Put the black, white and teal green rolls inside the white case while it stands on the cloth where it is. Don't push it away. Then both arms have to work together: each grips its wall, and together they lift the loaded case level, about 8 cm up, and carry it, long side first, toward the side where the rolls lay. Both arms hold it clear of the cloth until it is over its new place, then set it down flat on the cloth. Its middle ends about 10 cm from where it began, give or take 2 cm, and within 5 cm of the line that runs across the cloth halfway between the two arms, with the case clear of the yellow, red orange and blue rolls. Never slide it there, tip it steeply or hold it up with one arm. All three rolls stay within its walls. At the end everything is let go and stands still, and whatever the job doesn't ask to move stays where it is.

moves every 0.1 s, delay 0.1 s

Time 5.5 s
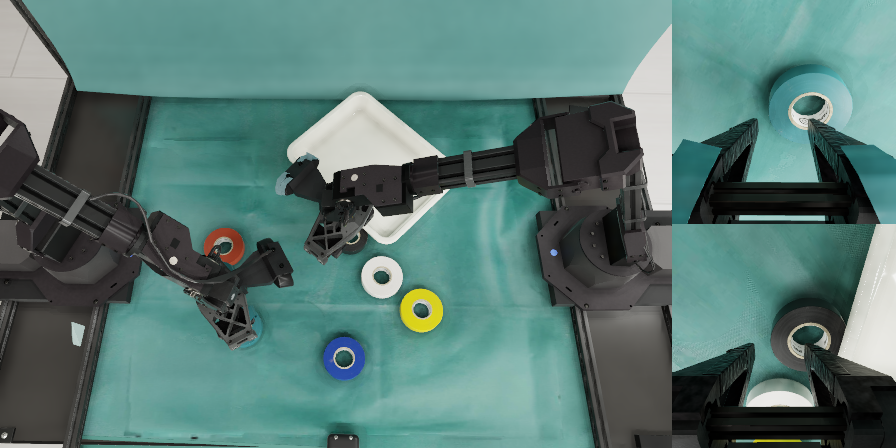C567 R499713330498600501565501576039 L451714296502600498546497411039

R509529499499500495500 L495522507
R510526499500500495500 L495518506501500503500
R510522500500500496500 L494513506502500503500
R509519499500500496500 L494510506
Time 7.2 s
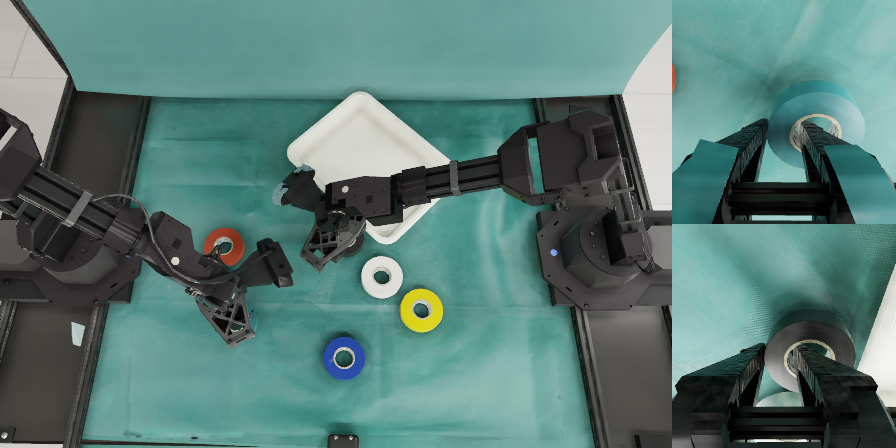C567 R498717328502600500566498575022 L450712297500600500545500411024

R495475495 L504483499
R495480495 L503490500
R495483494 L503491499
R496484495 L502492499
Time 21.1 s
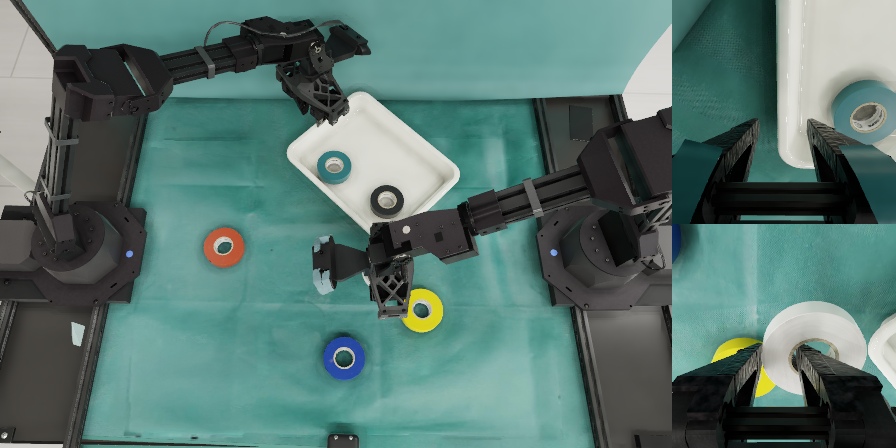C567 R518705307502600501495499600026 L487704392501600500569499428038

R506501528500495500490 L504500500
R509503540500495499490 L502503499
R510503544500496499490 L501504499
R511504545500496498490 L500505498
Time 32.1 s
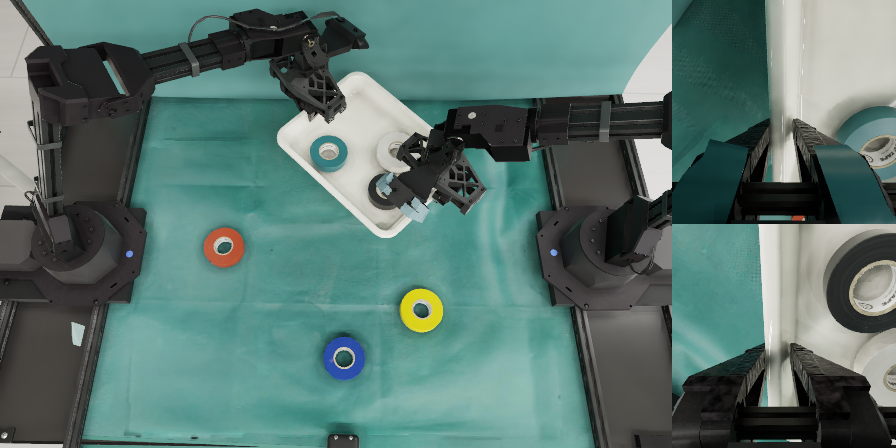C567 R539696344501600500431501572016 L485695385502600500569499428015

R487502471 L487504470
R489502471 L488505471
R488503470 L487505470
R489504473 L488507472
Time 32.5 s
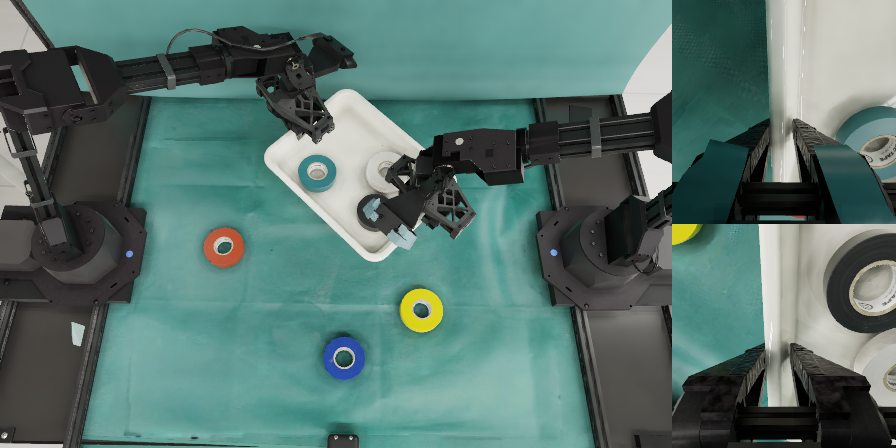C567 R534696333501600500431501572016 L479695375502600500569499428015

R493507479 L490509478
R498520489 L493525486
R502532493 L494537491
R504528497 L497533494
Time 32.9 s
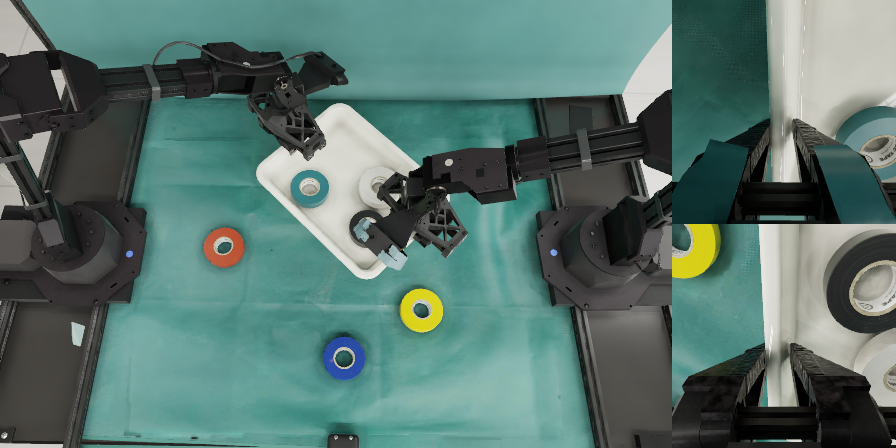C567 R531697328501600500431501572016 L476696370502600500569499428015

R507532496 L496539493498501503490
R509537497 L495548492498501504490
R510534497 L495544492498501504490
R508529497 L495542492498501504490
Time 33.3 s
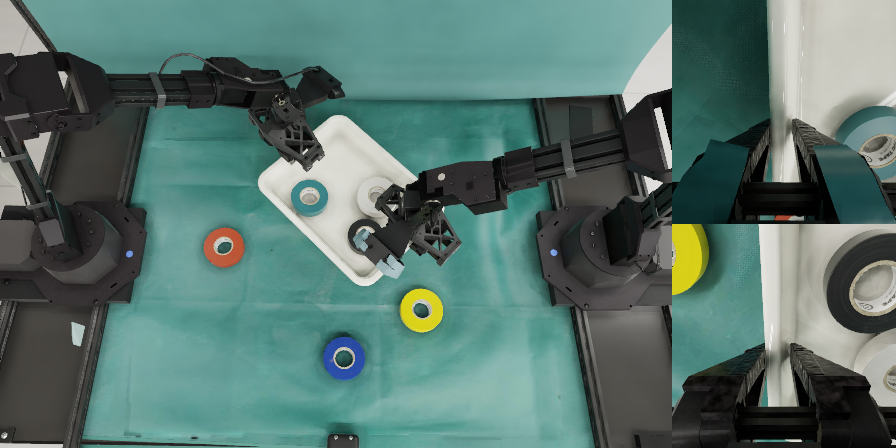C567 R531708327500600500431500572016 L476706369505600501570498428014

R508528498 L494542494498501505490
R508526498 L494539494497501505490
R508522498 L493534494498501506490
R507515498 L493529495498500506490
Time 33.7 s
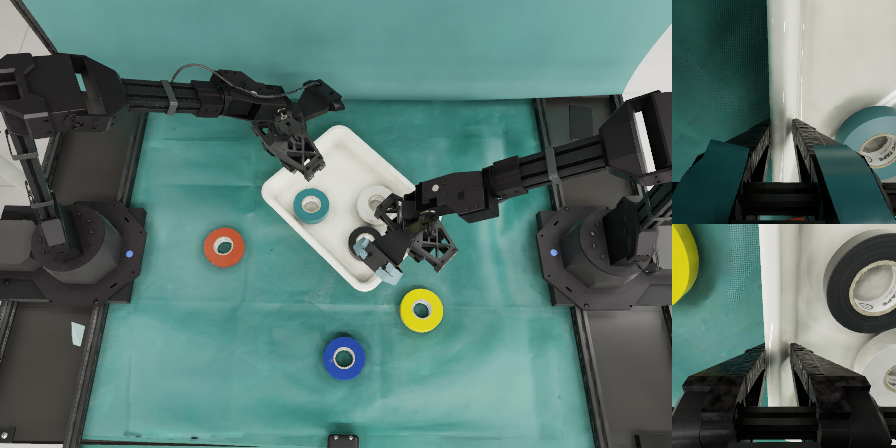C567 R531716327500600500430500572016 L476714369505600502570497428014

R508513498 L492526494498501506490
R509513498500500498524 L493523493497501505525
R509511498500500498524 L492520493497501505525
R508508498501499498519 L492517493497501505520
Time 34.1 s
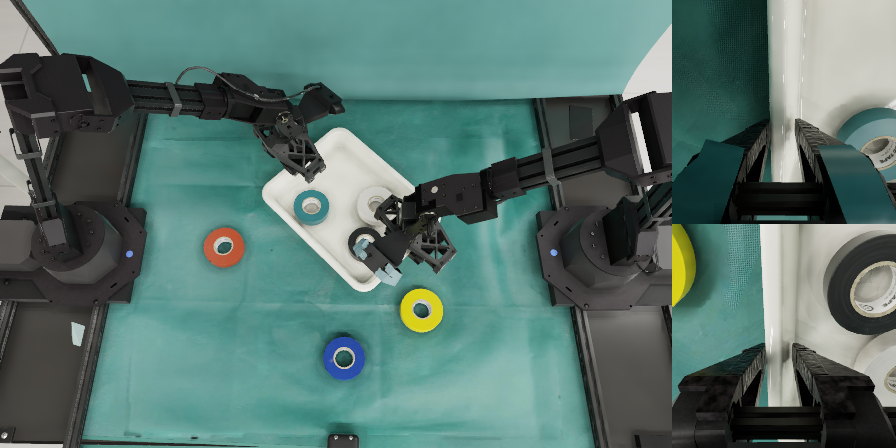C567 R531717327500600500431500572028 L477716369505600502570498428027

R507503499 L492516493497500506500
R507494500 L491506493497500506500
R507485500 L491496493497501506500
R504469501 L495479495498501504500
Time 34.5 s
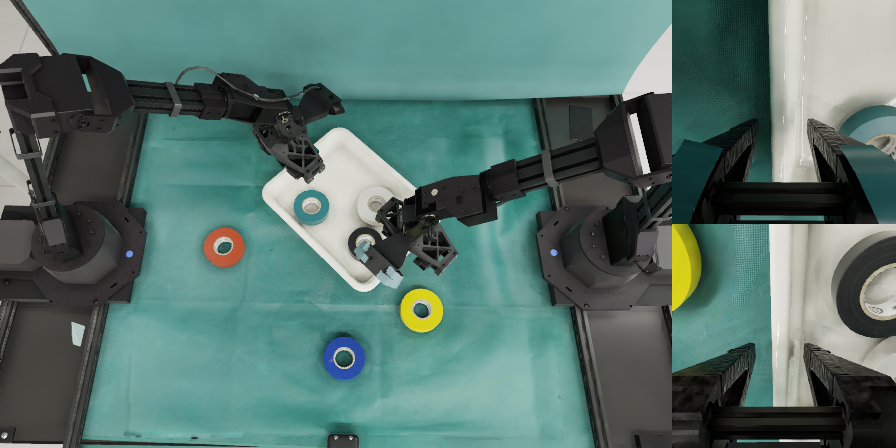C567 R532718326501600500430501572038 L476716369504600502570498428038

R499457501 L500466497498501503500
R499453498 L498462502498501503500
R502455495 L495464506498500503500
R507464490 L490473511498500503500
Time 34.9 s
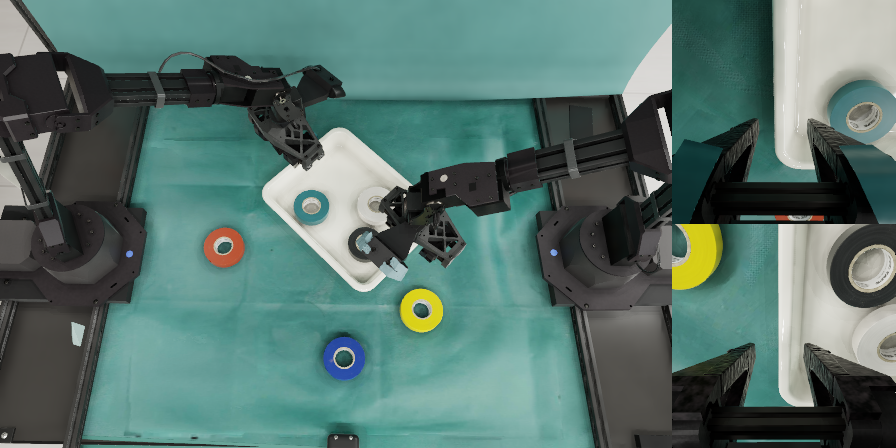C567 R533704326503600500430502572038 L476702369503600501569498428038

R510470487 L486481516498500503500
R508483491 L490494511498500503500
R504491497 L494503505498500503500
R502497501 L498508499498501503500
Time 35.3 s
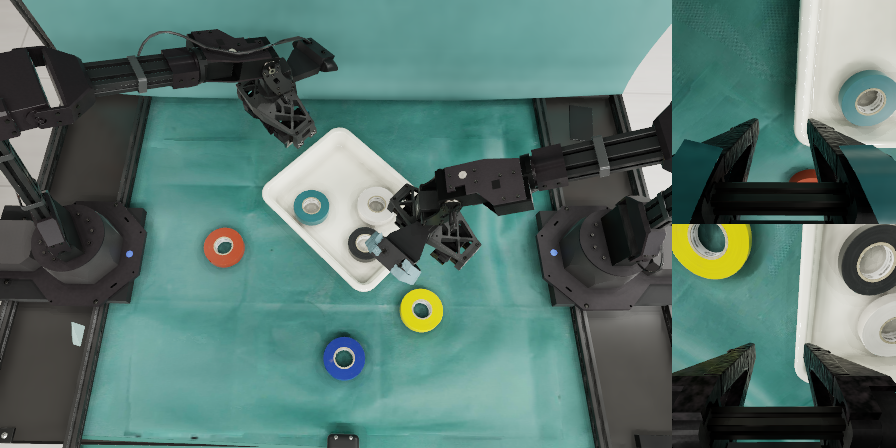C567 R536696322502600500430502571038 L472693374503600501570499429038

R501499502 L499509498498502503500
R501499502 L500509497498502503500
L499509497498501503500
L500509497498501503500
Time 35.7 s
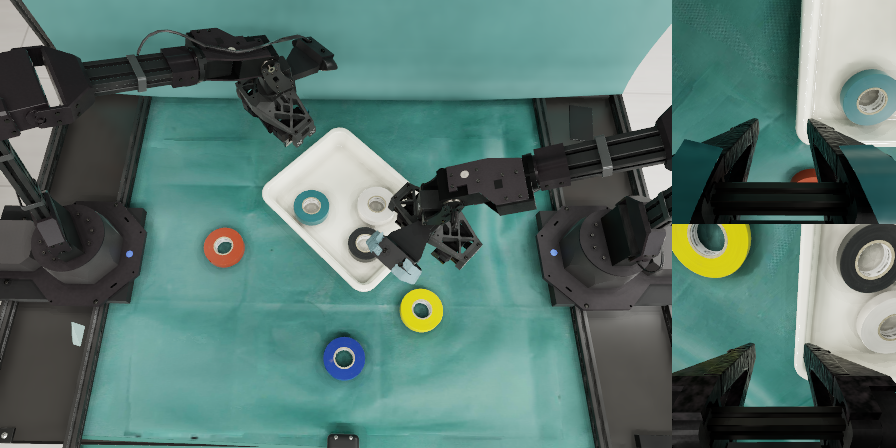C567 R536695322502600501430501572038 L472693374503600501570499428038

L500509498
R501502499 L500506498
R502501500 L500504499
R502502500 L500502499
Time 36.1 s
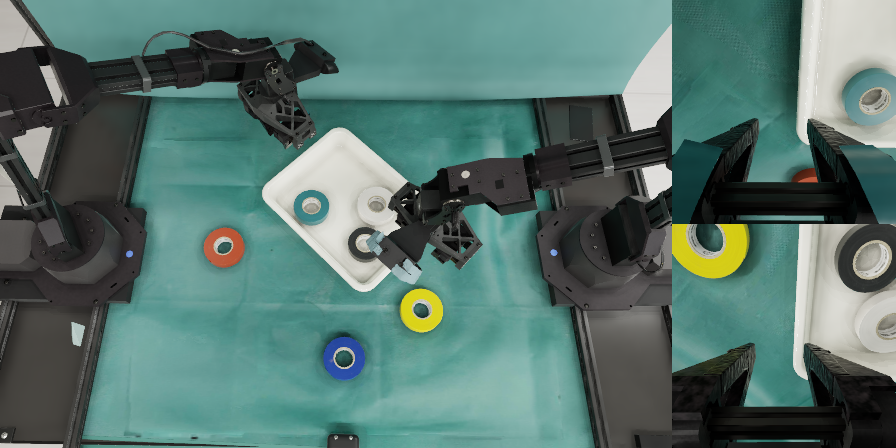C567 R536695322501600501430500572038 L472694374501600500569499428038

hold
hold
hold
hold
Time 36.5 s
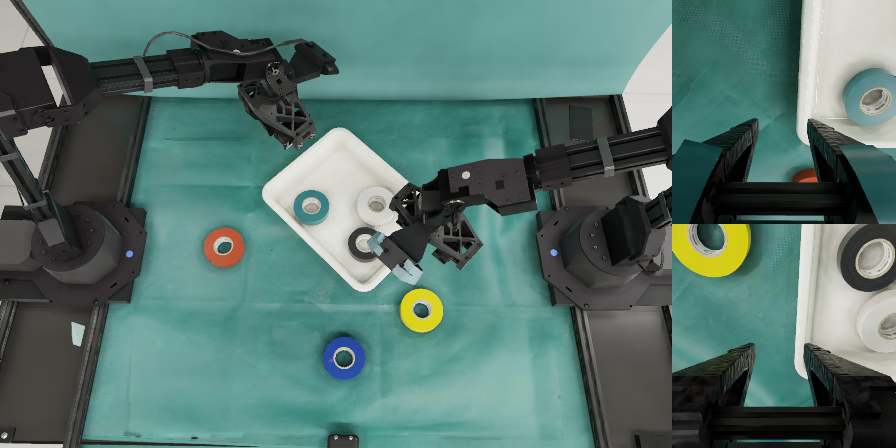C567 R536695322502600501430501572038 L472695374501600499569499428038

hold
hold
hold
hold
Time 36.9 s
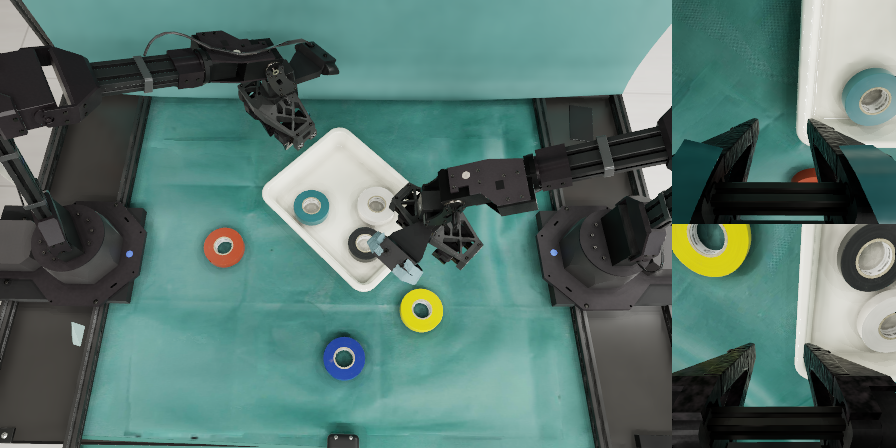C567 R536695322502600501430501572038 L472695374501600499569499428038

hold
hold
hold
hold
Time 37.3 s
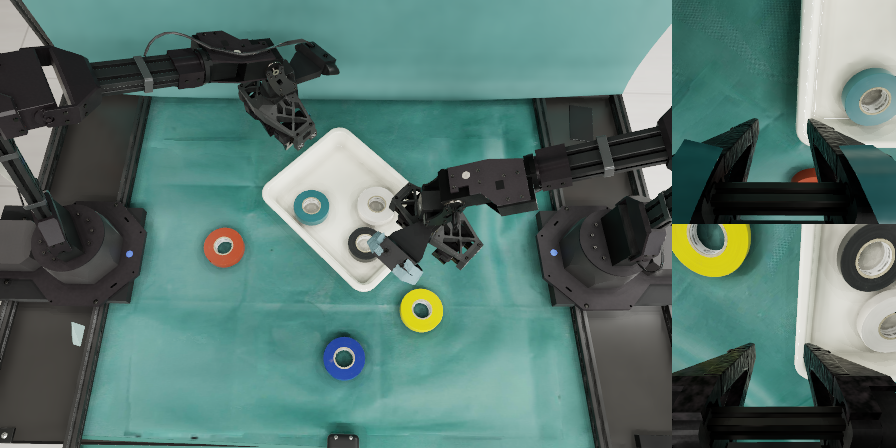C567 R536695322502600501430501572038 L472695373501600499569499428038

hold
hold
hold
hold
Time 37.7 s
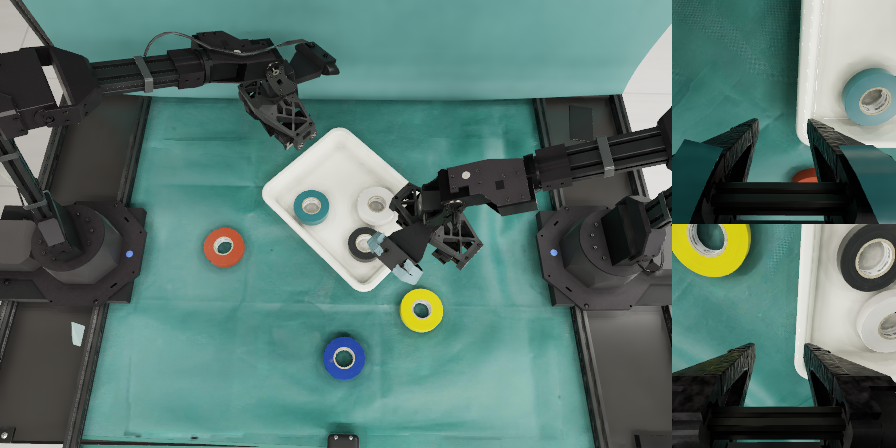C567 R536695322502600501430500572038 L472695373501600499569499428038

done
